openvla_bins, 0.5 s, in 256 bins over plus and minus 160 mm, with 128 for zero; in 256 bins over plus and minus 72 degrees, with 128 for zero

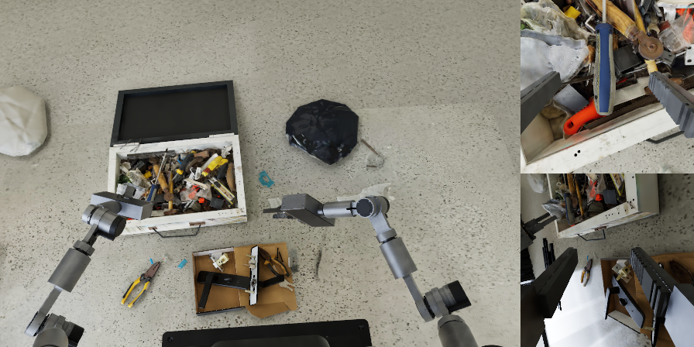R 35 121 1290, -77 11 63, 62 38 68, 41. L -392 87 1410, 15 -6 99, 97 22 -13, 70. Camera 1428, -1 -46 -89

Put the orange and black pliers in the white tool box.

126 143 141 134 132 118 117 128 128 127 128 128 128 195
